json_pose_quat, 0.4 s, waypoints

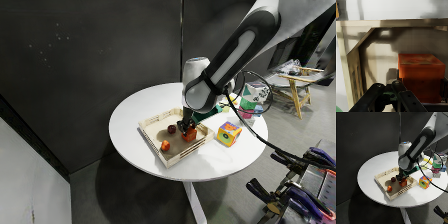R 589 157 42, 0 1 -100, 6 100 1, 49. Camera 277 484 476, 69 -45 -57, -57 -82 -4
{"arm": {"position": [0.589, 0.157, 0.042], "rotation": [0.000, 0.028, 1.000, 0.005], "gripper": 0.049}}

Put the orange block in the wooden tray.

{"arm": {"position": [0.588, 0.154, 0.042], "rotation": [-0.001, 0.027, 1.000, 0.001], "gripper": 0.009}}
